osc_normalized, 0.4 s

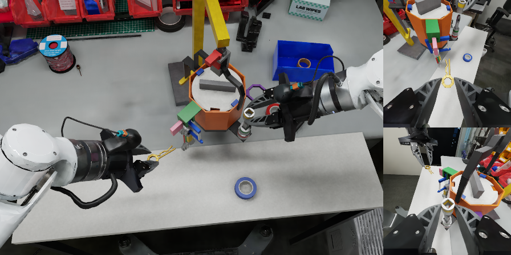R 435 -105 244, 14 77 -62, 99 -11 10, 22. L 362 119 203, 29 -57 -77, -88 -48 2, 24. Camera 94 51 899, 44 -4 -90, -8 -100 0

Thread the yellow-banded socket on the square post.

[0.003, -0.001, -0.089, -0.013, 0.001, 0.002, 1.00, 0.000, 0.000, 0.000, 0.000, 0.000, 0.000, 1.00]
